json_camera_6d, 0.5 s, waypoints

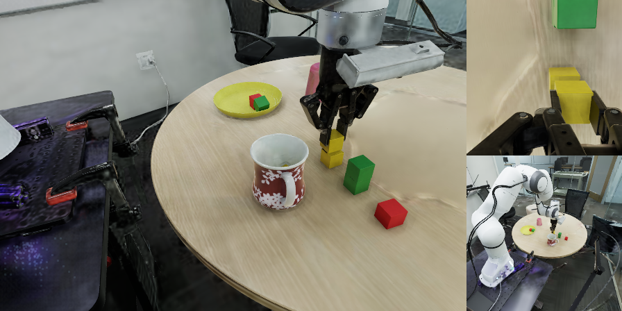R 182 -36 532, 7 79 61, -95 24 -21, 30. Camera 375, -9 -79 -61
{"arm": {"position": [0.182, -0.036, 0.532], "rotation": [0.310, 0.561, -0.767, -0.948, 0.242, -0.206], "gripper": 0.030}}

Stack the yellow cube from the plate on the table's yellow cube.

{"arm": {"position": [0.191, -0.030, 0.536], "rotation": [0.313, 0.560, -0.767, -0.946, 0.253, -0.201], "gripper": 0.058}}
